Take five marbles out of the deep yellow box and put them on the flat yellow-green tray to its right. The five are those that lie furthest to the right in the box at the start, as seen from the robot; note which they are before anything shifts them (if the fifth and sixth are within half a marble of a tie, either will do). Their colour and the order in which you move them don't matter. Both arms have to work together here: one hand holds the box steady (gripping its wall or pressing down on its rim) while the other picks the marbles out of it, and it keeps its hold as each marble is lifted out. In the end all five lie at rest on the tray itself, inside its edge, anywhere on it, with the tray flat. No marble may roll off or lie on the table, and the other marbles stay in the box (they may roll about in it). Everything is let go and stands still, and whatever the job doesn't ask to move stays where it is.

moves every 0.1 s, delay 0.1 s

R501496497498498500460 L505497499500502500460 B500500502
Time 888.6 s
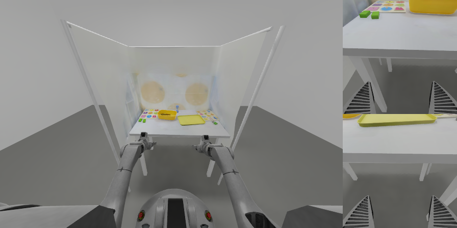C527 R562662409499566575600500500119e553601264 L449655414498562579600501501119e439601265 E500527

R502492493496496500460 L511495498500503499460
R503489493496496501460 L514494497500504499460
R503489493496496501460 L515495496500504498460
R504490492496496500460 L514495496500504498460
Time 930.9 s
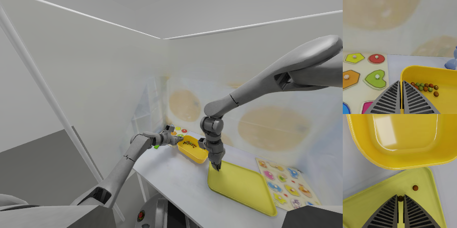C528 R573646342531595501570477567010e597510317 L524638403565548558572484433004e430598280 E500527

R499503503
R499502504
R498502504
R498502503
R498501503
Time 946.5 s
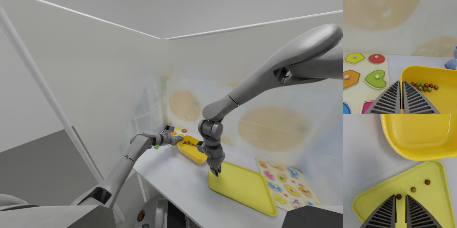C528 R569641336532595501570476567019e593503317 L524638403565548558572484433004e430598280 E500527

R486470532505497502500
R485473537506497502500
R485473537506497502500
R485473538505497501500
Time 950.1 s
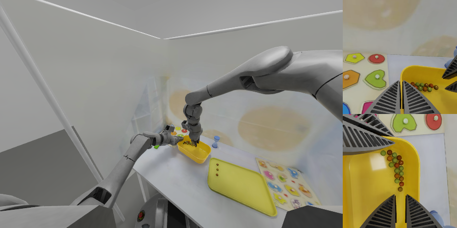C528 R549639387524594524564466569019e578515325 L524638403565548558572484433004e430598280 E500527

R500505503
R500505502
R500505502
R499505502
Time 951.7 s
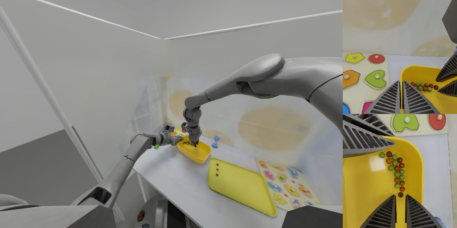C528 R549644389523594526563465569019e577519326 L524638403565548558572484433004e430598280 E500527

R502508501
R501506501
R500504500
R500503500
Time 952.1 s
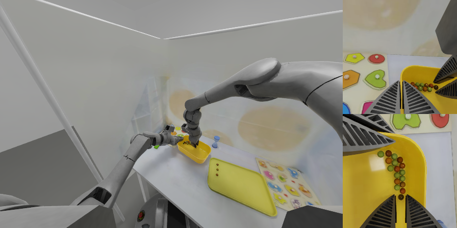C528 R549647390523594525563465569019e577521326 L524638403565548558572484433004e430598280 E500527

hold
hold
R500500500500501500495
R500500500500501500495
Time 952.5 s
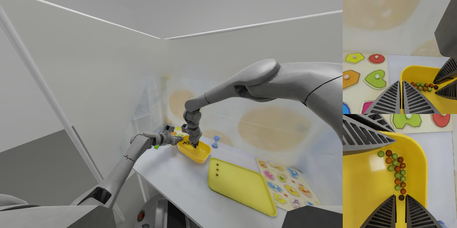C528 R549647390524594526563465569016e577521326 L524638403565548558572484433004e430598280 E500527

R499501499500501500495
R499501499500500500495
R500500499500500500495
R500500499500500500495
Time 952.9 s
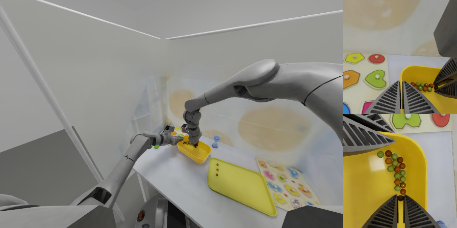C528 R549647390524594526563465569011e576521326 L524638403565548558572484433004e430598280 E500527

R500500500500500500495
R500500500500500500495
R499487498500500500507
R497473497
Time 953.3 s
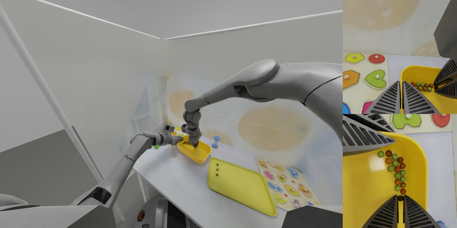C528 R549647389524594526563465569010e577520326 L524638403565548558572484433004e430598280 E500527

R508468486498501500500
R520471475497502499500
R526472471497503498500e528479489
R527472471497502498500e527480487
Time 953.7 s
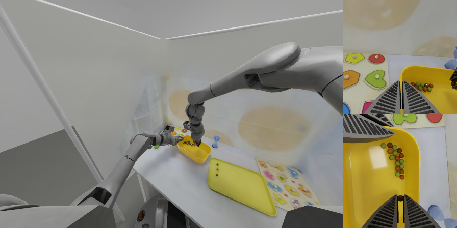C528 R553636382525594522565467569011e582512323 L524638403565548558572484433004e430598280 E500527

R526473469496502499500
R526473469496503499500
R526472471496503499500
R526472471497502499500
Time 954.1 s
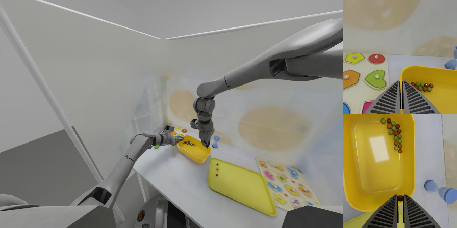C528 R564625368527595515567471568011e592503317 L524638403565548558572484433004e430598280 E500527

R516482483
R505492495
R502498499
R502499499
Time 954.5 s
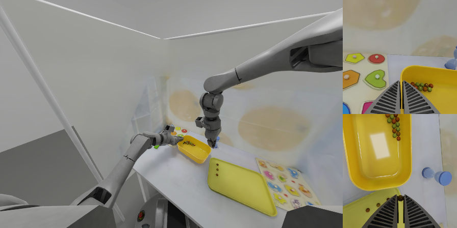C528 R568621364527595514567471568011e597499314 L524638403565548558572484433004e430598280 E500527

R502499499
R502499499
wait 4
R503503495499500500500
R507505491
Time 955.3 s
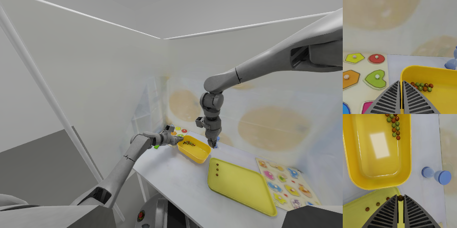C528 R569621363527595513567471568011e597499314 L524638403565548558572484433004e430598280 E500527

R509506490499501499500
R508506493499501500500e502497498
R505507493
R505505494500500500500
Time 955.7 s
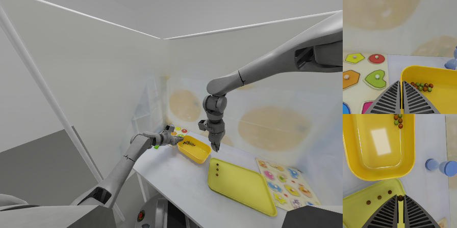C528 R573624357528595510568473568011e599499312 L524638403565548558572484433004e430598280 E500527

R506506493
R506505494500501500500
R505507495499501500500
R505509496
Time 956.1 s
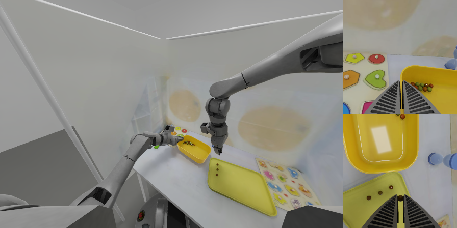C528 R575626354529595509568473568011e601499311 L524638403565548558572484433004e430598280 E500527

R505511494499501500500
R505512494e501502500
R505512494499501500500
R504511494
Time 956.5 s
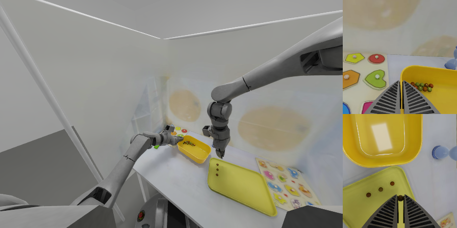C528 R579630350530595506569474567011e603500311 L524638403565548558572484433004e430598280 E500527

R505511495
R505510495499500500500
R503512497
R503513497499501500500
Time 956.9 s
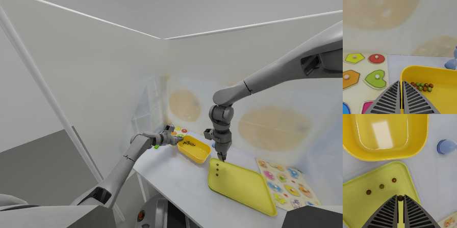C528 R581634348530595505569475568011e604502311 L524638403565548558572484433004e430598280 E500527

R503513498
R502512500
R502511500500500500500
R502510500
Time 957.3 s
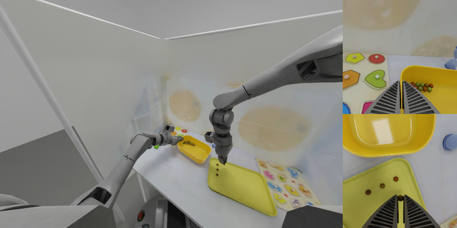C528 R582638346530595503570476567011e604504311 L524638403565548558572484433004e430598280 E500527

R501509500499501500500
R501509500
R501508500
R500507500
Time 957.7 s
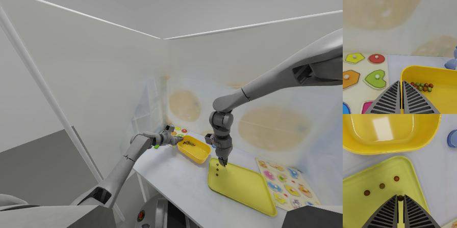C528 R583641345531595502570476567011e604506312 L524638403565548558572484433004e430598280 E500527

R500507501
R500507501
R500506501500500500500
R501506501
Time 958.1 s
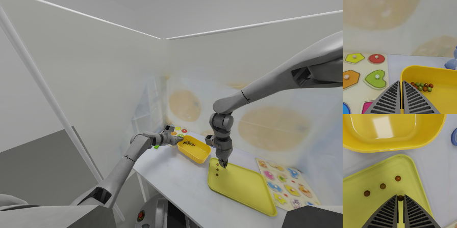C528 R583643344530595501571477567011e604507312 L524638403565548558572484433004e430598280 E500527

R501504502
R500505502
R499506503
R499507503
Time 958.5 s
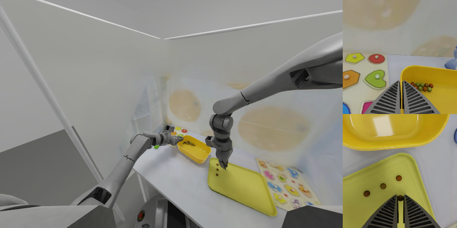C528 R583644344531595501571477567011e604508313 L524638403565548558572484433004e430598280 E500527

R500506504
R500506504
R499506504
R499505503
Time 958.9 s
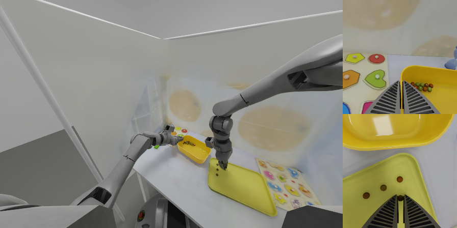C528 R583646344530595500571477567011e604510313 L524638403565548558572484433004e430598280 E500527

R499503504
R500502504
R500501504
R500501504
R499501504
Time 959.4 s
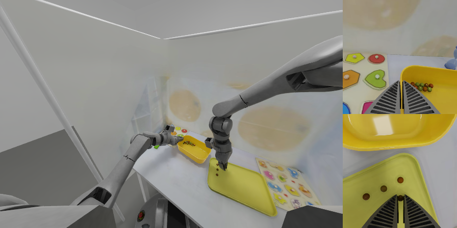C528 R583647344531595501571477567011e604510313 L524638403565548558572484433004e430598280 E500527

R499501502
hold
hold
hold
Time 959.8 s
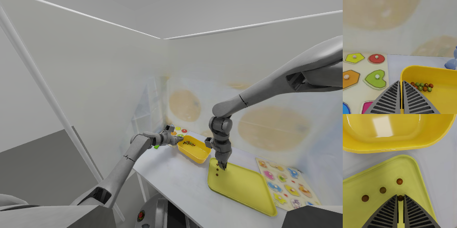C528 R583647344530595501571477567011e604510313 L524638403565548558572484433004e430598280 E500527

hold
R500500500500500500514
R500500500500500500508
hold
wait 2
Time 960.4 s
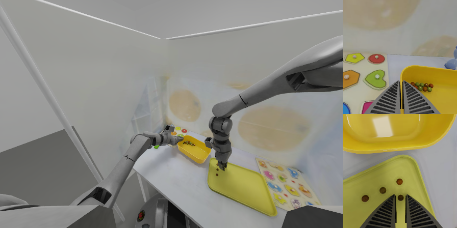C528 R583647344530595501571477567019e603509313 L524638403565548558572484433004e430598280 E500527

hold
R499484503
R497468505
R485465515502499500500
R475469526504497501500
R474472531505496501500
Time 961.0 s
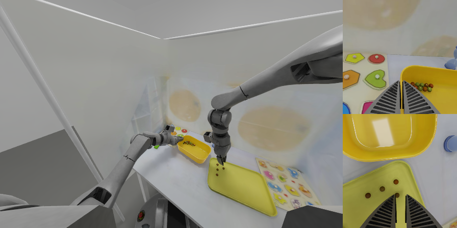C528 R579637349530595504570475567019e602504313 L524638403565548558572484433004e430598280 E500527

R474473530505497502500
R473473530505497502500
R473473529505497501500
R473473529505497501500
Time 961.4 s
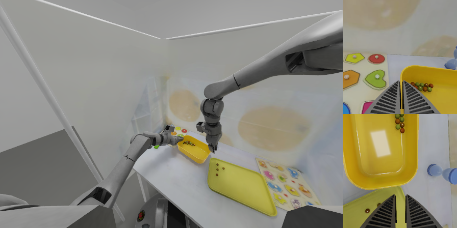C528 R567625364528595514567470568019e595499315 L524638403565548558572484433004e430598280 E500527

R473473529505497502500
R481486520503498501500
R490499513
R492506509
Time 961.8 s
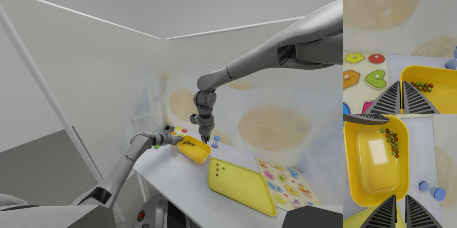C528 R559619373526595520565468569019e589498317 L524638403565548558572484433004e430598280 E500527

R491508508500499500500
R491508508
R491507509
R491507509501500501500
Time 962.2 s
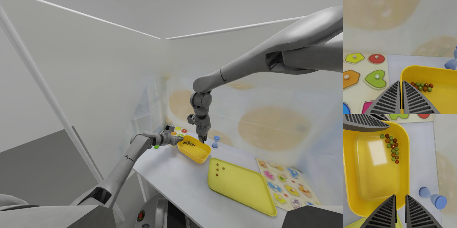C528 R556622377525594521565467569019e586500319 L524638403565548558572484433004e430598280 E500527

R493507506
R492507508e490502504
R491509509501499500500e488503505
R492510510
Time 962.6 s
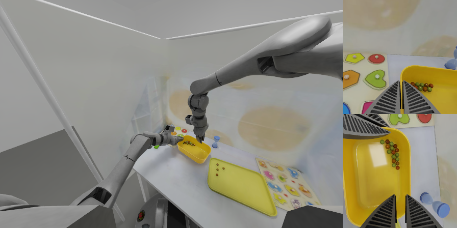C528 R553625381525594522565467569019e582503321 L524638403565548558572484433004e430598280 E500527

R493510509
R493510508
R492511507500499501500
R492511507
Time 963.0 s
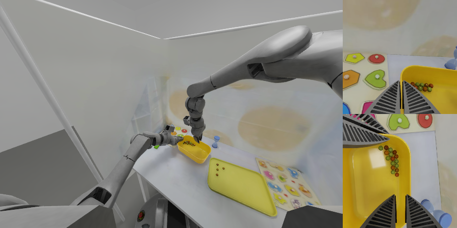C528 R551629384525594523564466569019e579507323 L524638403565548558572484433004e430598280 E500527

R492509506
R494509505
R496509504501500500500
R496509503
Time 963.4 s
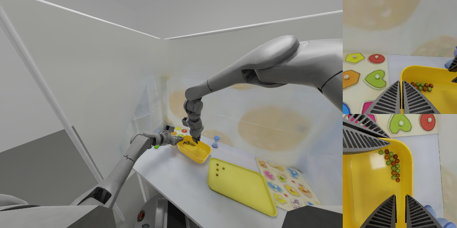C528 R549633387525594524564466569019e577510324 L524638403565548558572484433004e430598280 E500527

R496509502
R497508502
R498507502
R499506502500499501500
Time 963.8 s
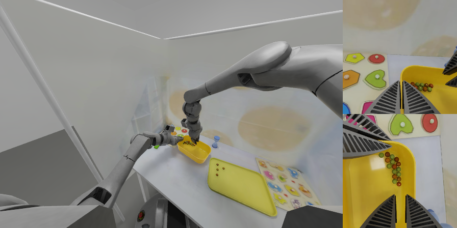C528 R548636388525594524564465569019e576512325 L524638403565548558572484433004e430598280 E500527

R499506502
R499506500
R499505501
R499505502
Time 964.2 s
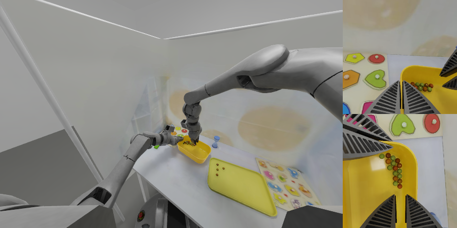C528 R548637389524594525563466569019e576514325 L524638403565548558572484433004e430598280 E500527

R499505502
R499505501
R498505502
R498505502
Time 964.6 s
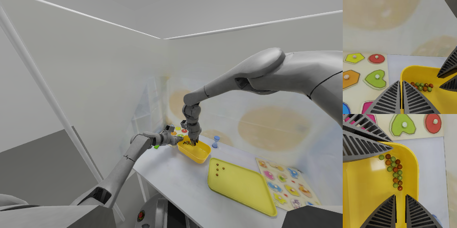C528 R548639390524594525563466569019e575515326 L524638403565548558572484433004e430598280 E500527

R499505501
R499505501501500500500
R499505502
R499503500
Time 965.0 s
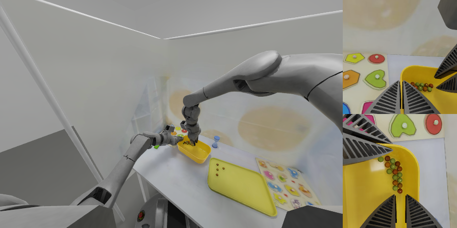C528 R547641391524594526563465569019e574517326 L524638403565548558572484433004e430598280 E500527

hold
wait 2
R500506500
R499511500
R500512501
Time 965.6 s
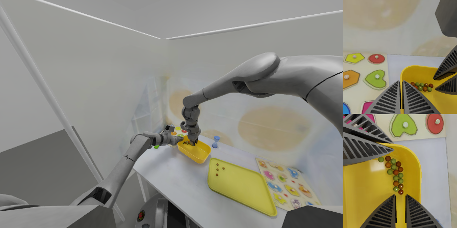C528 R547643391524594526563465569019e574518326 L524638403565548558572484433004e430598280 E500527

R501510502
R502508502
R501506501
R500504501
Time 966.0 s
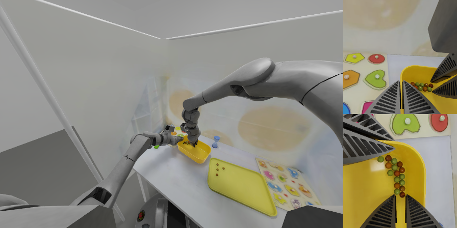C528 R548646391524594526563465569019e573520326 L524638403565548558572484433004e430598280 E500527

R498502502
R498501502
R498501502
hold
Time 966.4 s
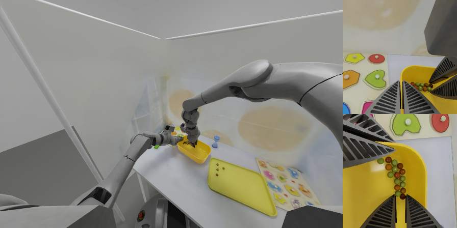C528 R547647392524594526563465569019e573521326 L524638403565548558572484433004e430598280 E500527

hold
R500501499500499500495
R501500499500499500495
R500500499499500500495
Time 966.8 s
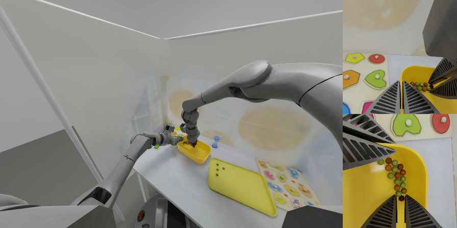C528 R547648392524594526563465569015e572522327 L524638403565548558572484433004e430598280 E500527

R500499501500500500495
R501500500500500500495
R501500500500500500495
R500500501500500500495
